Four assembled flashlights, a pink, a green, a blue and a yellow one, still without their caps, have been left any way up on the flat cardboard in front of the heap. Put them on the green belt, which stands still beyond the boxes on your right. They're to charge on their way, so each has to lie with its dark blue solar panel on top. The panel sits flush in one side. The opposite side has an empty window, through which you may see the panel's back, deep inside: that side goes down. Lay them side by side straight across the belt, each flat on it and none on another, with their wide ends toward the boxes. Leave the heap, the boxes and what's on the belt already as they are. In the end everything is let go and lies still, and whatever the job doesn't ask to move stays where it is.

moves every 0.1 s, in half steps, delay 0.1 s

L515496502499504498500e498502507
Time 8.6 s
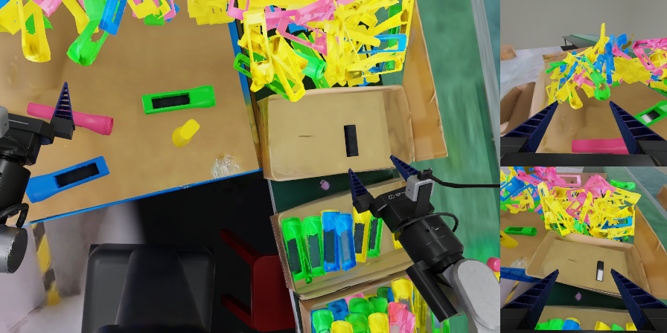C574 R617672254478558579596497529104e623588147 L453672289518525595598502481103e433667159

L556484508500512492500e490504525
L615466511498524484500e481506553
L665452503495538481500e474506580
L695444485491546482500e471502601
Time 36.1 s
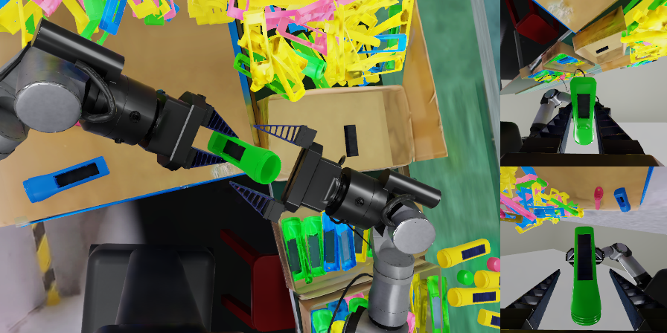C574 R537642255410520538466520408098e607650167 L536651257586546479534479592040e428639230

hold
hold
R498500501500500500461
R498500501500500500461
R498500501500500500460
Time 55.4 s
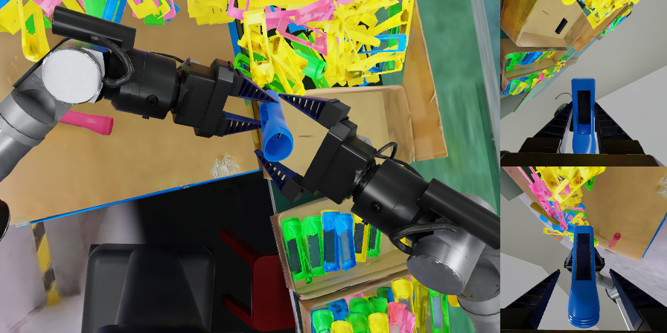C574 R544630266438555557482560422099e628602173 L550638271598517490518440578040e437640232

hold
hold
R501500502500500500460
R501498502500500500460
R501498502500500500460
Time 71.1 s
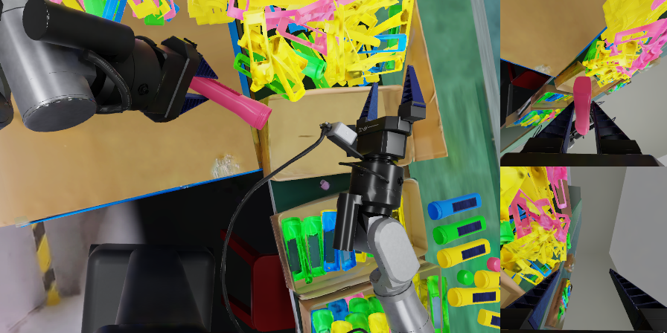C574 R601639292505502600494400503098e618635160 L526649283566573515530456584036e429624238

R322436453521460463500e492510492
R358444451519468472500e494508491
R400460461515476479500e494506493
R441476474510486489500e497504497
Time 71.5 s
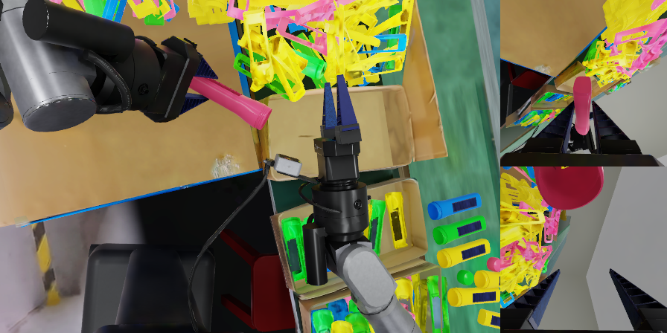C574 R568627284478491597470406484098e616637159 L526649283566573515530456584036e429624238

R477494490503496497500e498504499
R493500498
hold
hold
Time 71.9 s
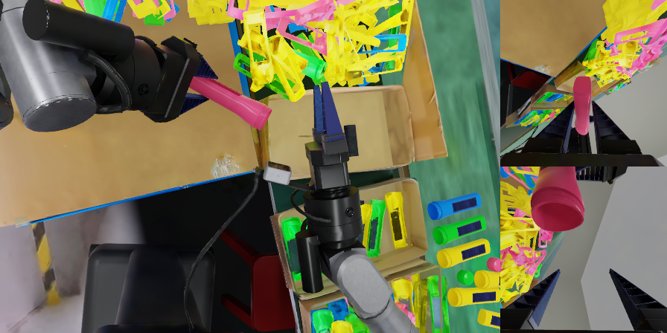C574 R563625281474489596468407480098e616638158 L526649283566573515530456584036e429624238

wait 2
R492510500499500498500e494508502
R471538501500498494500e478532504
R438568502503496487500e459556511
R398586498502492483500e443570518
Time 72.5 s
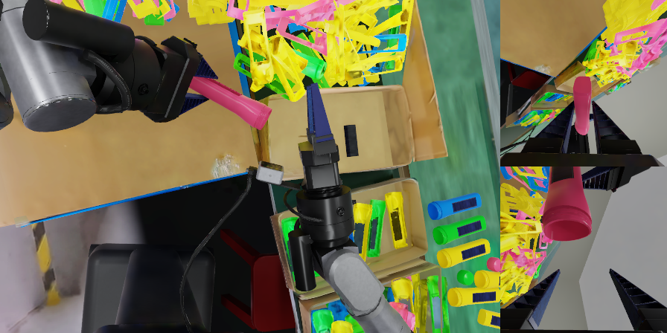C574 R559629282473488596464409479098e613642159 L526649283566573515530456584036e429624238

R369582490503488481500e436570523
R369562483506486484500e442558522
R405540484503488489500e460536515
R457518493501494496500e483514507
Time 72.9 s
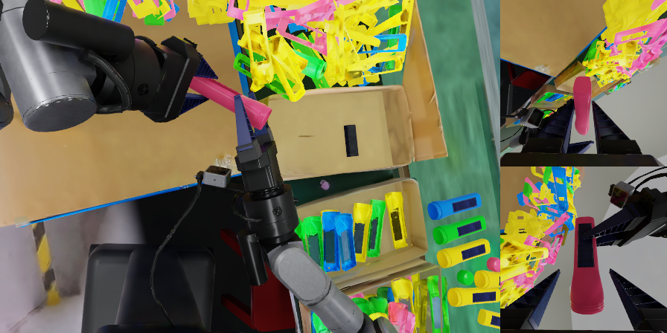C574 R535643279465489593455415473098e602654163 L526649283566573515530456584036e429624238

R491504498
hold
hold
hold
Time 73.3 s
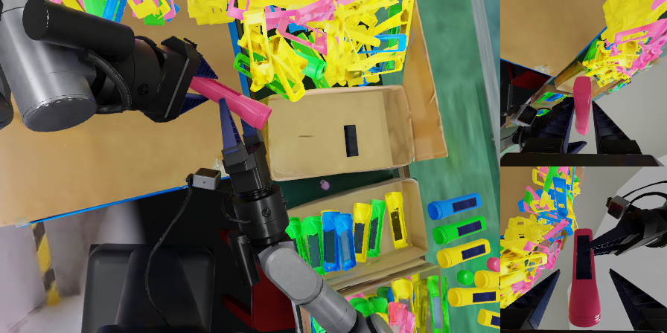C574 R532644279463489592455415472098e600655163 L526649283566573515530456584036e429624238

R501502502500500500460
R501502502500500500460
R500502500500500500460
R500500500500500500460
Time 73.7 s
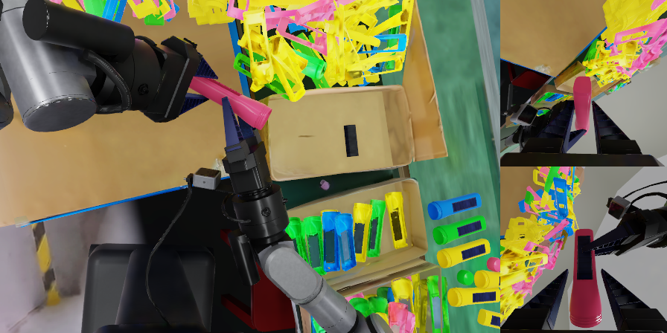C574 R532644279463489592455415472060e600655163 L526649283566573515530456584036e429624238

R500500500500500500472
R501500502500500500484
R501500502500500500484
R500500500500500500484
L500500500500500500540
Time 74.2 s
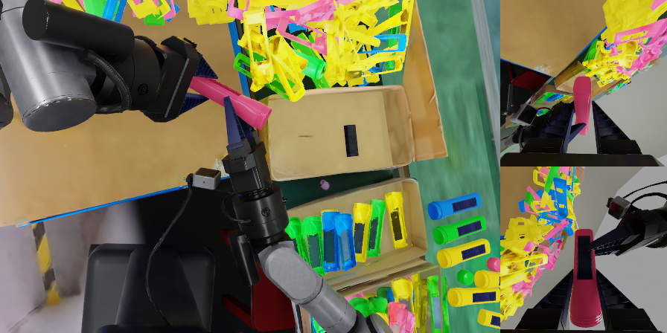C574 R532644279463489592455415472042e600655163 L526649283566573515530456584036e429624238

R500498500 L500500500500500500540
L500500500500500500540
L500500500500500500534
L500500500500500500520
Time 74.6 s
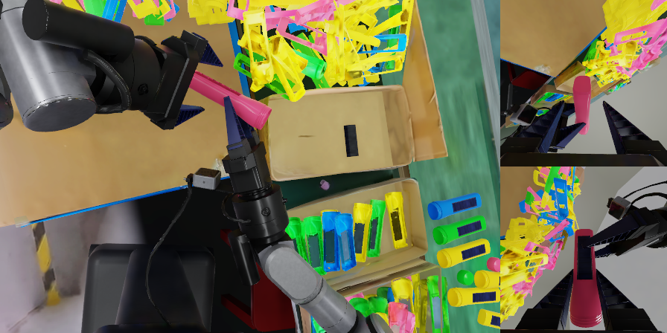C574 R532644279463489592455415472042e600655163 L526649283566573515530456584083e429624238

L500500500500500500509
hold
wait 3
R513506509498502501490e503498503
R553516533494512508490e505496509
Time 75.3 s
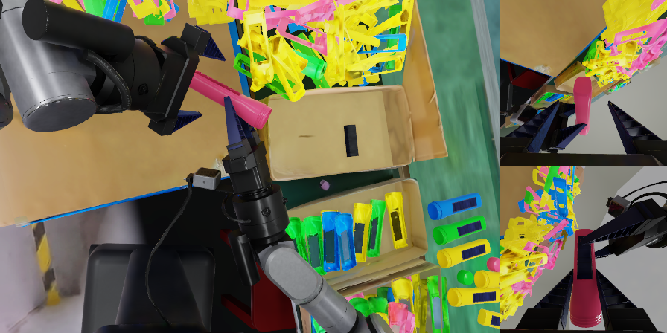C574 R532644279463489592455415472042e600655164 L526649283566573515530455584098e429624238

R611528567488526516490e507496517
R674534592484540525490e509494525
R737532602485554535490e512492530
R794524593490568546490e514488536
